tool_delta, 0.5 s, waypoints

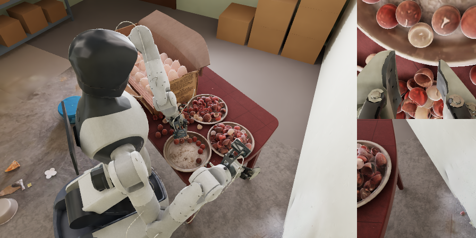R 279 836 518, 76 27 59, 60 3 -80, 126. L 24 1040 827, 37 93 -3, -93 37 -7, 33. Camera 1123, 0 75 66, 100 0 0

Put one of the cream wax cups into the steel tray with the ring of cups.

L484500557498499504501
